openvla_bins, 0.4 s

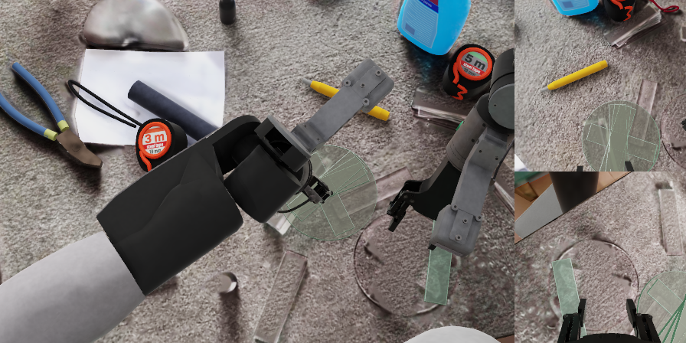R 210 77 1015, -29 64 71, -90 -43 3, 50. L 61 1 1007, 19 3 98, 69 71 -16, 52. Camera 1050, 0 -30 -95

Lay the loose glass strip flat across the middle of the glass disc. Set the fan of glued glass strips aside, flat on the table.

147 139 125 131 132 100 175 141 132 135 113 128 140 188
